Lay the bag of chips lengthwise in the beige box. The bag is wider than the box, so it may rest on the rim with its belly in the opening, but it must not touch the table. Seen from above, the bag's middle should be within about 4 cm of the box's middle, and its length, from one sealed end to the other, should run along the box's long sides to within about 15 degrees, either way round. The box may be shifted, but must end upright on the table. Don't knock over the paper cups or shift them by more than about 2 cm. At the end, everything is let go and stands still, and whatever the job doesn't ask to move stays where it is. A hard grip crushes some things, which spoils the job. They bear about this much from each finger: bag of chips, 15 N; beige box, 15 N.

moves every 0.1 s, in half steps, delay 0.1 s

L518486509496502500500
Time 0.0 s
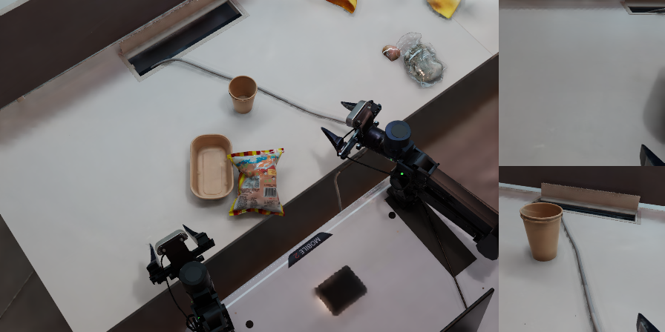C567 R559858439423516561561493579088 L456866361451530582585495553088

L535470514490502502500
L548458520488502503500
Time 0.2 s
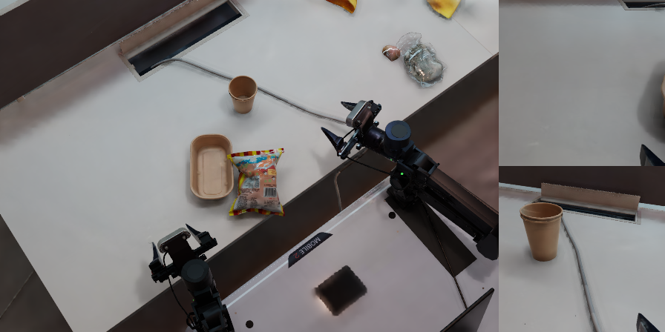C567 R559858439423516561561493579088 L459865362453532582586496551088

L551460519485498504500
L540472514487498505500
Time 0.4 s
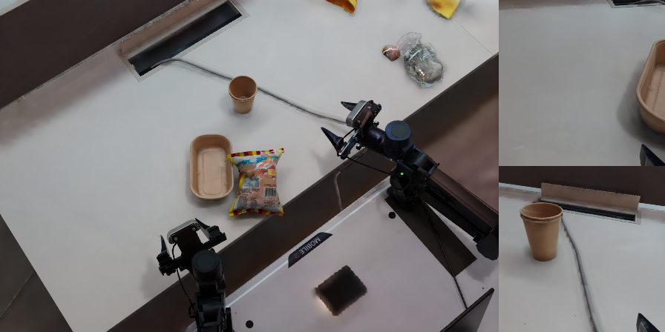C567 R559858439423516561561493579088 L465861365455536582588500548088

L540476514484498506500
L551478519480500506500
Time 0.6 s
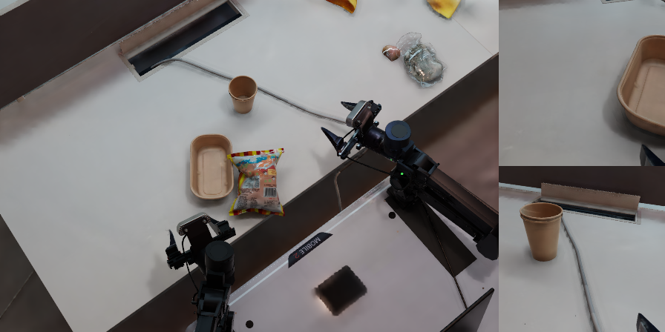C567 R559858439423516561561493579088 L469858367455539580588505547088

L559478521478500505500
L557482520478500505500
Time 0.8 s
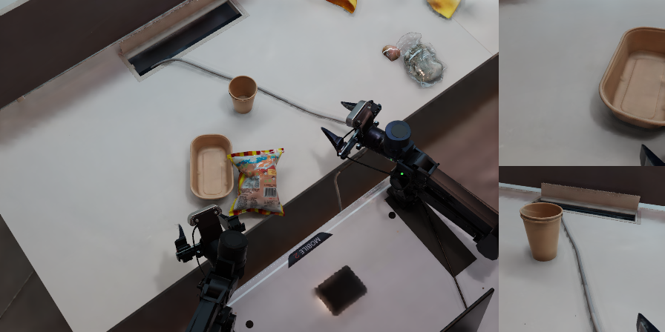C567 R559858439423516561561493579088 L476856369456544578589510544088

L557486520475502506500
L550490517478502505500
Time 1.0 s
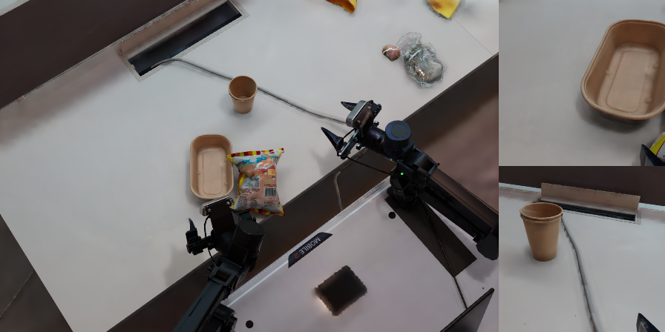C567 R559858439423516561561493579088 L482855372457550575590516541088

L551494518478502505500
L557496520474502508500
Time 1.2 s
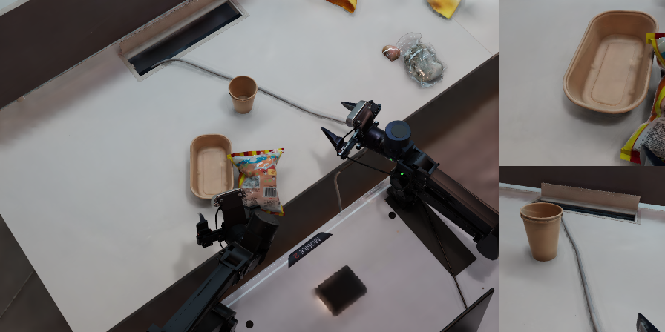C567 R559858439423516561561493579088 L488854374458555572590520538088

L551496518477502507500
L551500518477504507500
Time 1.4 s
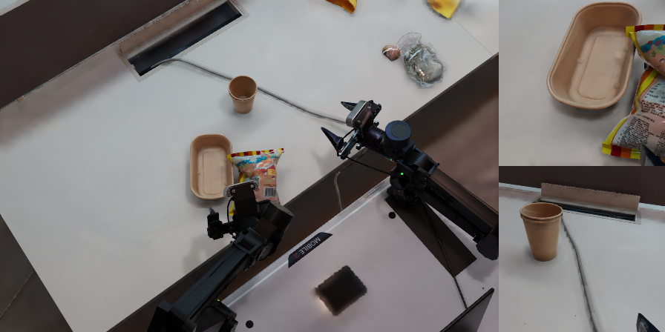C567 R559858439423516561561493579088 L494854377457560568590525535088

L557504520475506506500
L559506521475506506500
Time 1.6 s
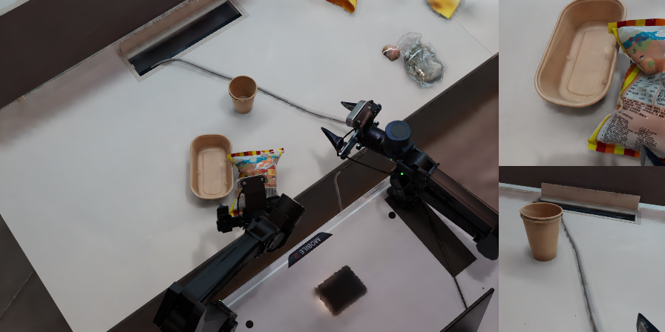C567 R559858439423516561561493579088 L499854379457564564590530531088

L559510521476506504500
L560512522478506505500
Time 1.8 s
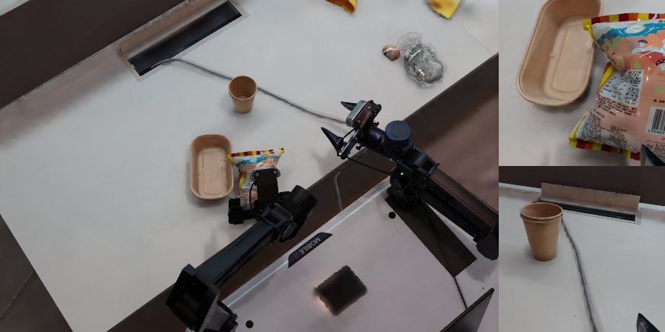C567 R559858439423516561561493579088 L506854382458568560591533526088

L556514522480504506500
L534508512485502504500
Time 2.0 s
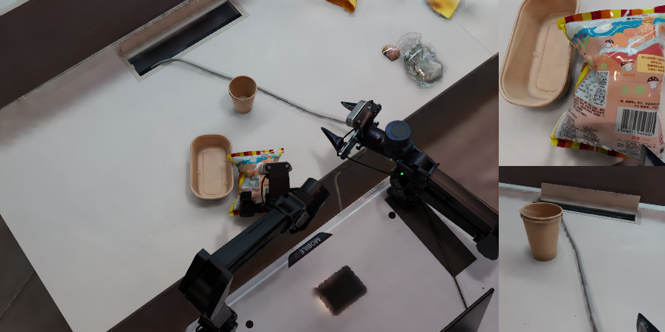C567 R559858439423516561561493579088 L512856385458571556591536522088

L524510509490500502500
L521512512494500504500
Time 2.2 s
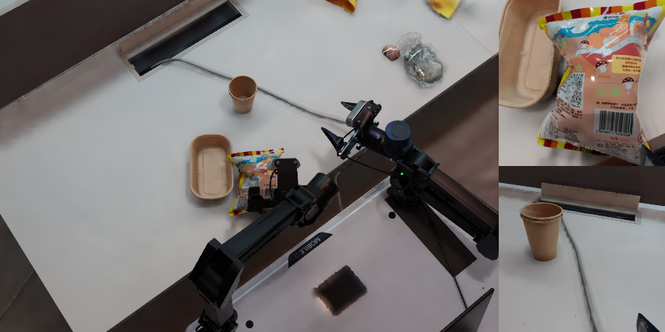C567 R559858439423516561561493579088 L516857387458573554591538520088

L523516513495500502500
L517510510495500502500
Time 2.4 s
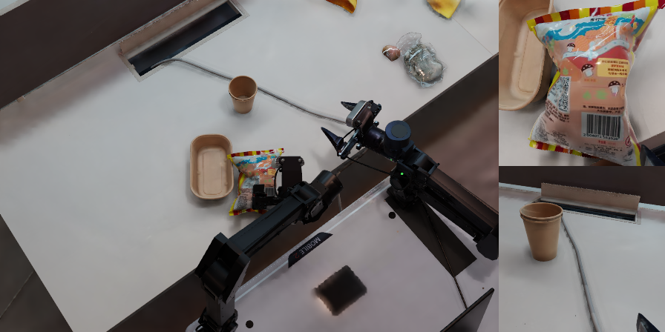C567 R559858439423516561561493579088 L518859388457574552590539519088

L514506507
L509506504
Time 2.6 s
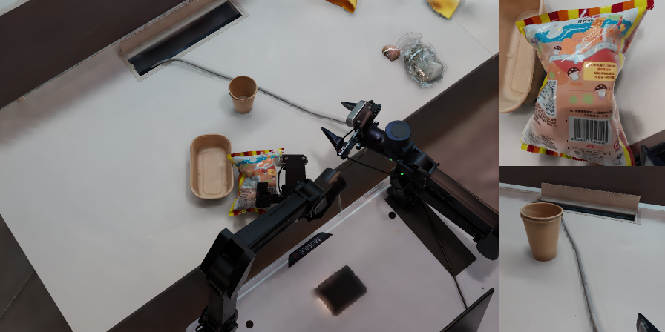C567 R559858439423516561561493579088 L520860390458574552590539518088

L507506503497500501500
L509504504497500501500
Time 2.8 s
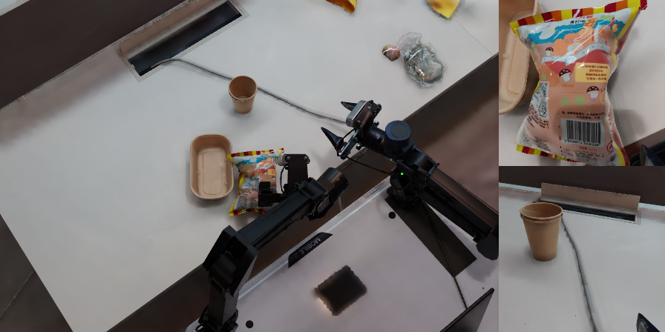C567 R559858439423516561561493579088 L521861390457575551590539518088

L511504505
L509504504496500503500
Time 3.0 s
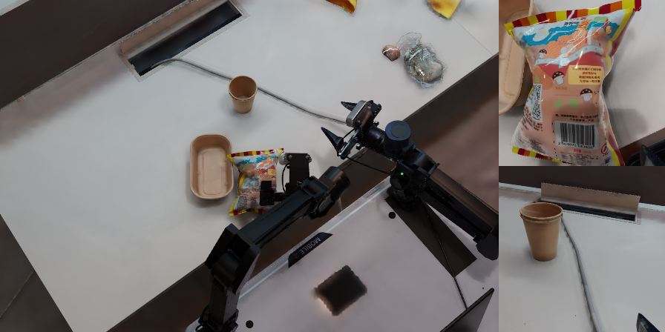C567 R559858439423516561561493579088 L523861391458575551590539517088

hold
L497498496
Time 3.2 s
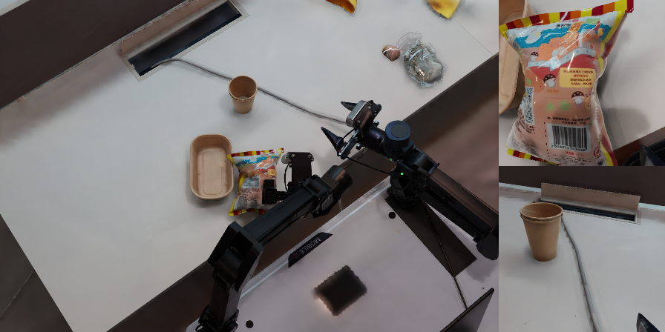C567 R559858439423516561561493579088 L524862392457575551590540517088

L495496496
L495496496
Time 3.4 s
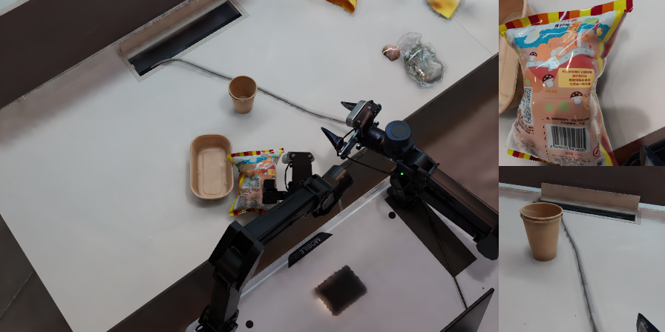C567 R559858439423516561561493579088 L524862392457575550590540517088

L497498496
L497498496
L497498496
L497498496
L497498496
L496496498
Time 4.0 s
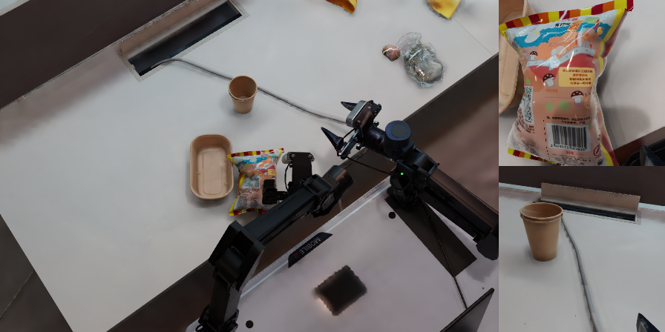C567 R559858439423516561561493579088 L524862391457575550590540517088

hold
hold
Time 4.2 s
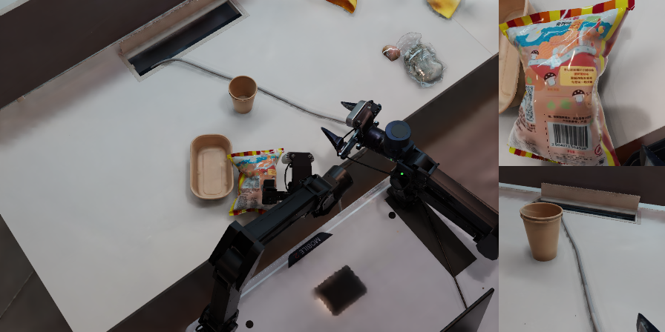C567 R559858439423516561561493579088 L523862391457575550590541517088

hold
L481516517
L465532532
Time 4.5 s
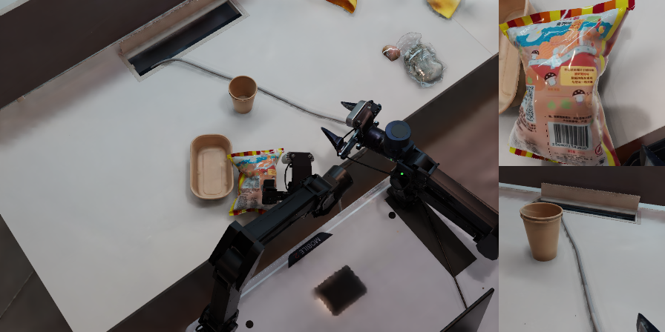C567 R559858439423516561561493579088 L523862392457575550590541517088

L460538539501500498500
L476522527
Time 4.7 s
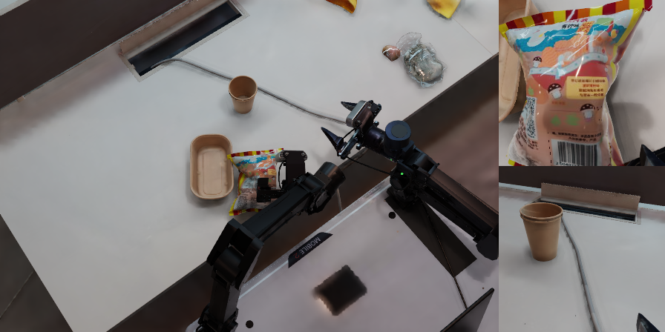C567 R559858439423516561561493579088 L519866394456575549589541518088

L487520523
L488522521
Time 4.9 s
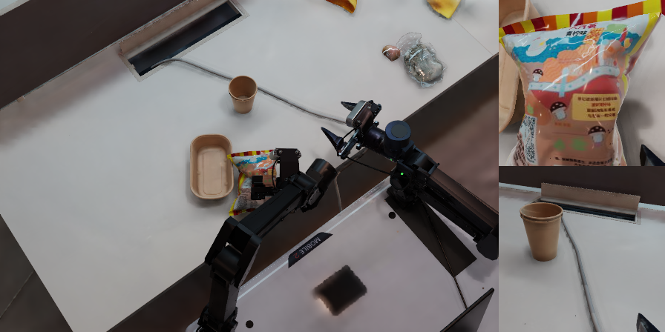C567 R559858439423516561561493579088 L517868397456575549590541518088

L486524520
L490522517
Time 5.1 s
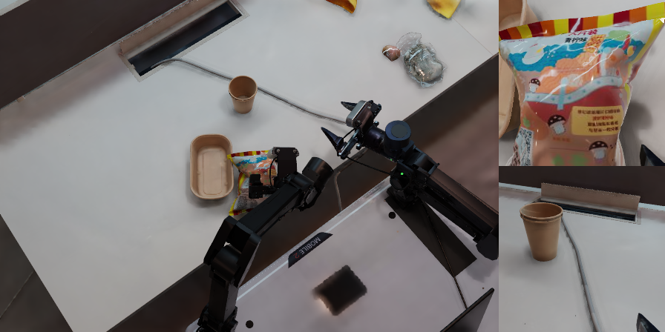C567 R559858439423516561561493579088 L515870399457575550590540518088

L494520513
L495518511
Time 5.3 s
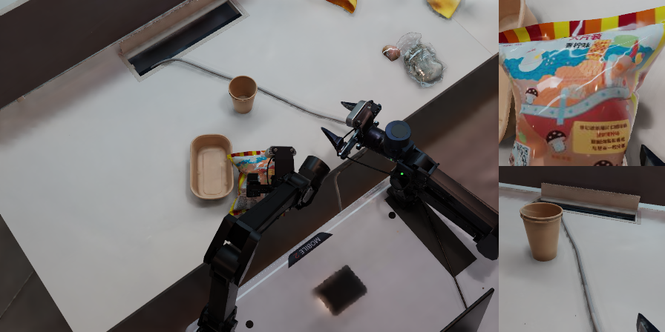C567 R559858439423516561561493579088 L514872400457575550590540518088

L493516510
L493514510
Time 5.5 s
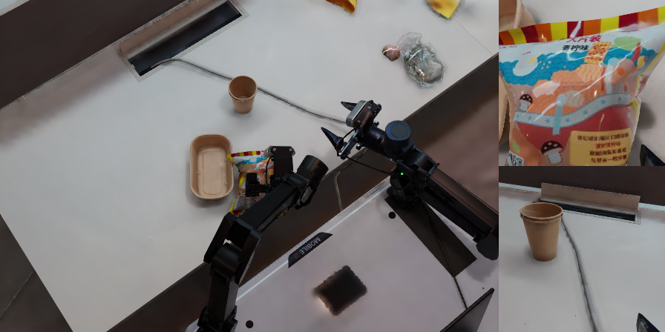C567 R559858439423516561561493579088 L514873401457575550590540518088

L493514510
L496514509
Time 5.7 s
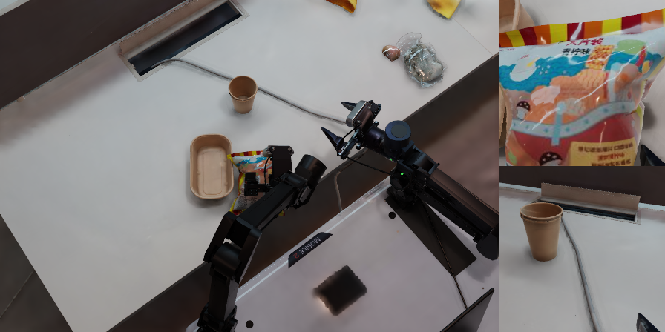C567 R559858439423516561561493579088 L513874402457575550590540518088

L497510505
L501506503
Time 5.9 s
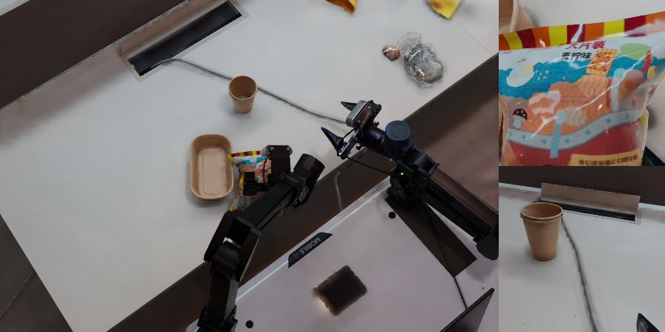C567 R559858439423516561561493579088 L512875402457575550590540518088

hold
hold
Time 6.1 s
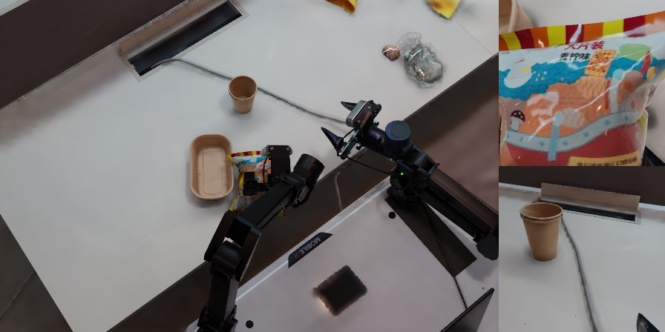C567 R559858439423516561561493579088 L512875402457575550590540518088

hold
hold
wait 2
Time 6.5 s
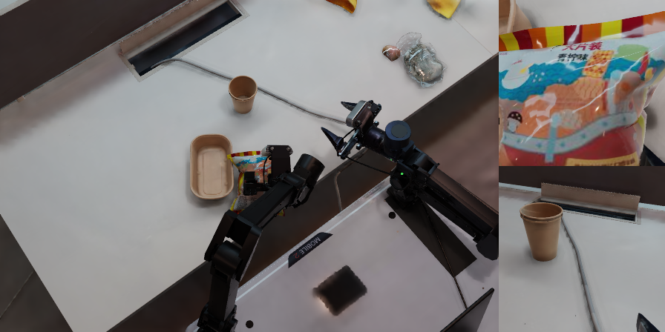C567 R559858439423516561561493579088 L512875402457575550590540517088

hold
hold
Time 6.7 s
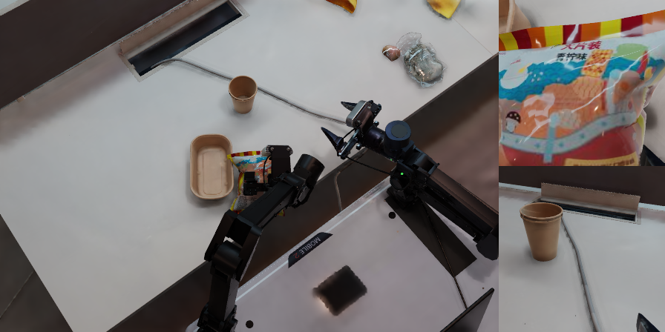C567 R559858439423516561561493579088 L512876402457575550590540517088

hold
L498500499500498500495
L498500499500498500495
L498500499500500500491
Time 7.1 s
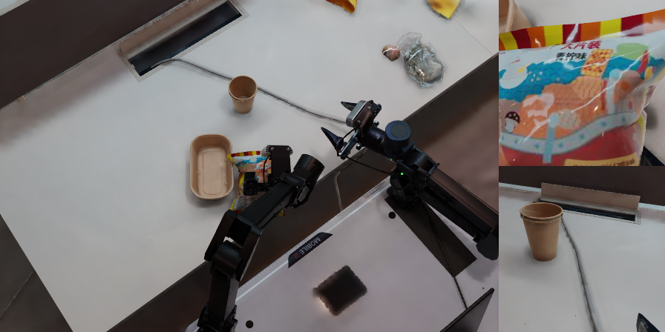C567 R559858439423516561561493579088 L512876402457575550590540517084

L500498500500500500491
L500498500500500500491
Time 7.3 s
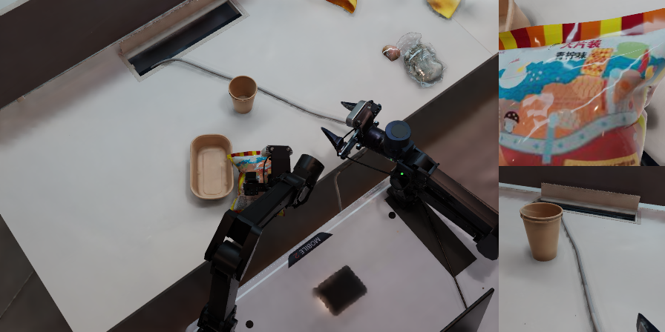C567 R559858439423516561561493579088 L512876402457575550590540517078

L500498500500500500491
L500498500500500500491
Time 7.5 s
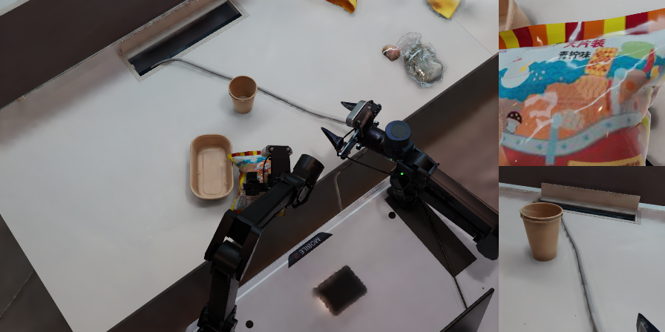C567 R559858439423516561561493579088 L512876402457576550590540517072

L500498500500500500491
L500498500500500500491
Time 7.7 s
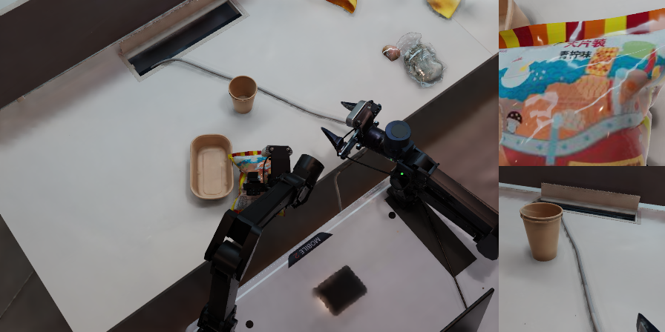C567 R559858439423516561561493579088 L512876402457576549590540517068

L500498500500500500491
L500498500500500500495
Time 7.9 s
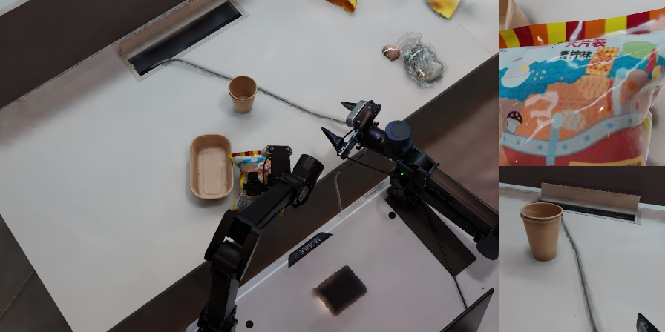C567 R559858439423516561561493579088 L512876402457576549590540517067

L500498500500500500495
L500498500500500500495
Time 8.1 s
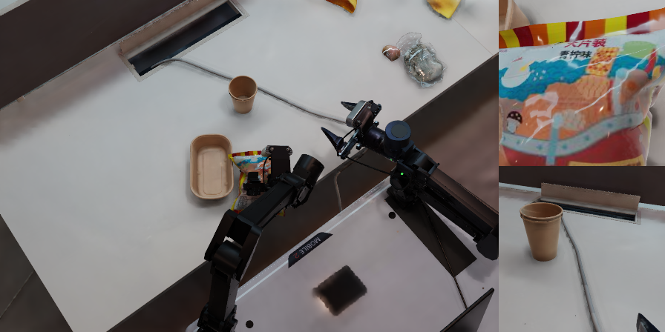C567 R559858439423516561561493579088 L512876402457576549590540517067

L500498500500500500506
hold
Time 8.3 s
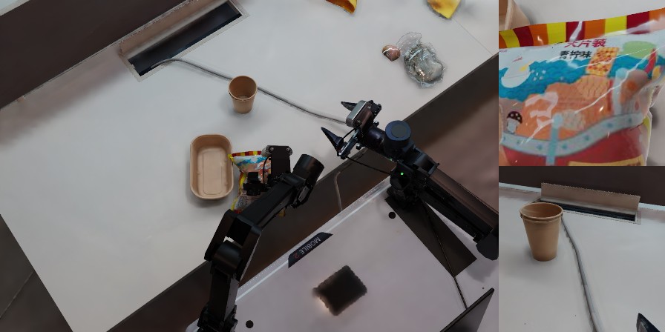C567 R559858439423516561561493579088 L512876402457576549590540517068

hold
L497474501
L497450501
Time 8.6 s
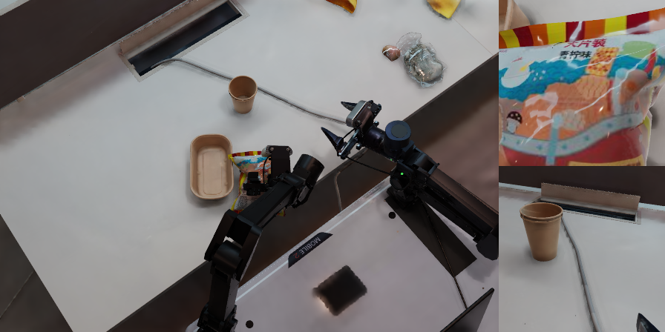C567 R559858439423516561561493579088 L512875402457576549590540517068

L485424504496498498500
L472414507492498498500
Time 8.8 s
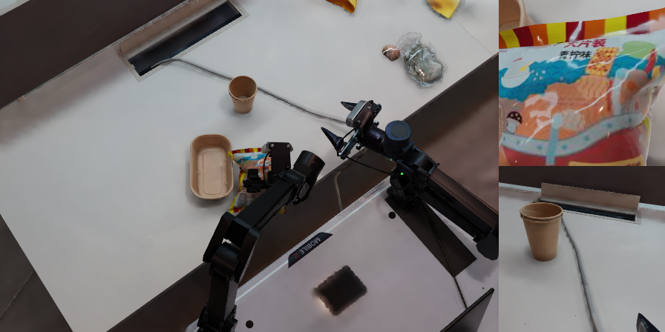C567 R559858439423516561561493579088 L512870403458576549590539517068

L446418512486496498500
L428428517481498498500
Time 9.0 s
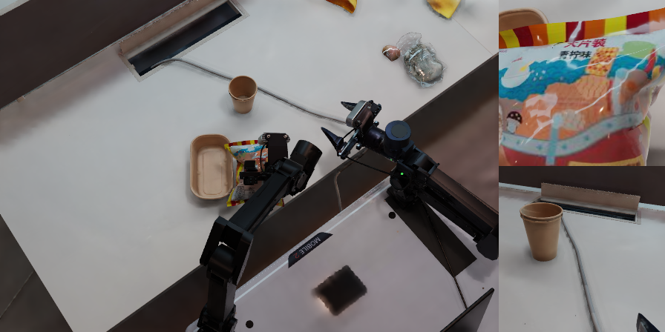C567 R559858439423516561561493579088 L509861405458578547591538517068

L420458520481498498500
L427484519484500497500
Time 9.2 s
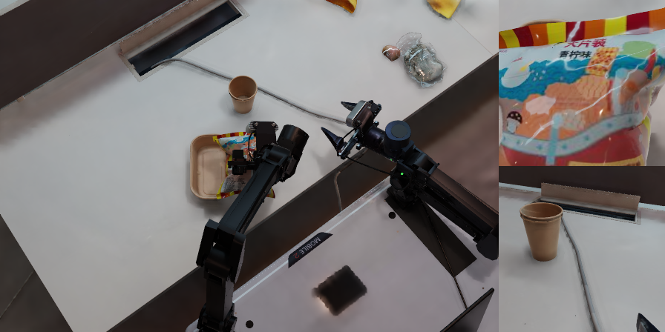C567 R559858439423516561561493579088 L502855407458581542591538518068

L440498516486502498500
L464502512490504498500
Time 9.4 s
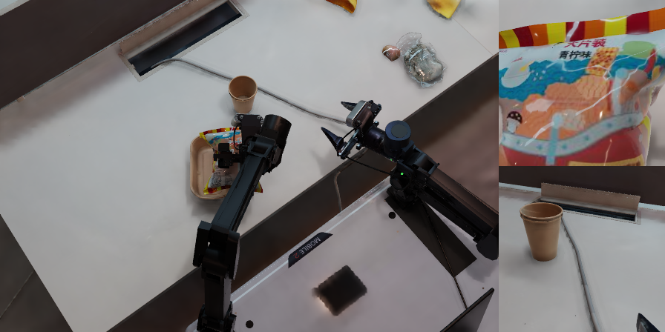C567 R559858439423516561561493579088 L494853409459583538591538517068

L473508511494504499500
L474514512495502497500
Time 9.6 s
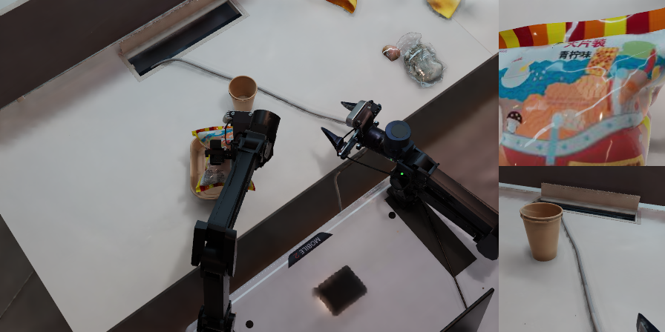C567 R559858439423516561561493579088 L491853410459584536591538515068

L473514514
L478510514
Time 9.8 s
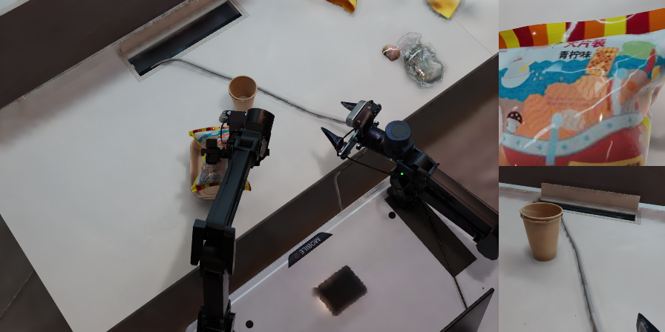C567 R559858439423516561561493579088 L488855411460585534592538514068

L483510512498500499500
L487512509
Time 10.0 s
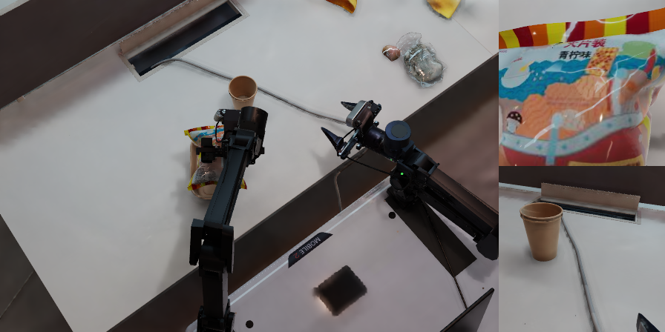C567 R559858439423516561561493579088 L486855412460585534592537515068

L489510508
L489506508
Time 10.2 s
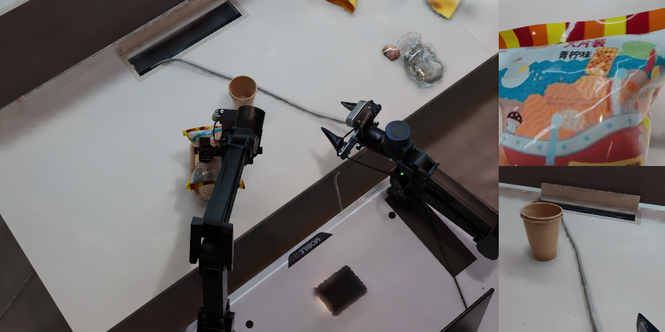C567 R559858439423516561561493579088 L484856412460586532592537514068

L489506510
L489508508
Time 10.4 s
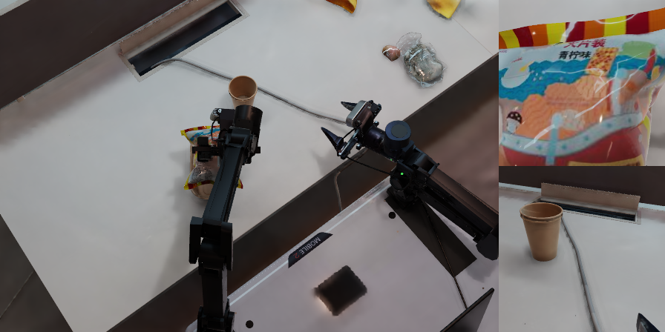C567 R559858439423516561561493579088 L483857413460586532592537514068

L495506506
L500506504
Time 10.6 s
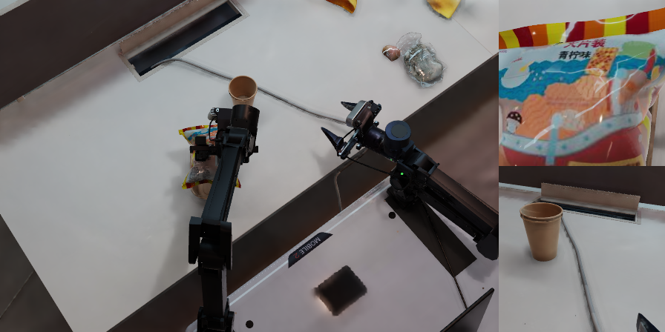C567 R559858439423516561561493579088 L482857413460586532592537514068

L503504504
L501502503
